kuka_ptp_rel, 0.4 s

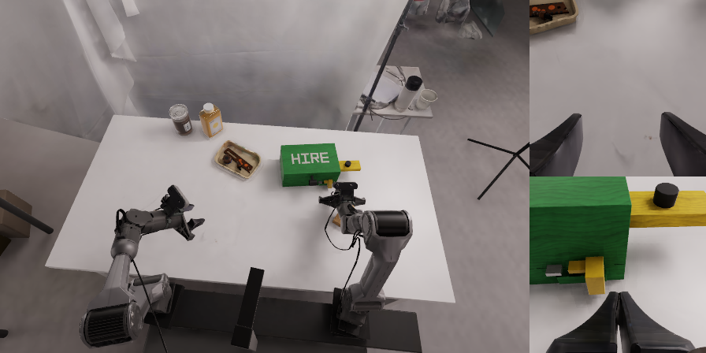R joints 20 109 -29 4 -40 -2, 398 -284 54, 83 2 -56, 3 -100 0, 0. L joints 13 57 -30 -52 56 89, 221 210 171, 46 -53 -71, -75 -66 0, 55. Camera -150 -30 1059, 51 2 -86, 6 -100 1

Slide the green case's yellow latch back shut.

R: PTP_REL {A1 -0.12, A2 0.03, A3 -0.20, A4 -0.09, A5 0.19, A6 0.01}
L: GRIP(54.8)
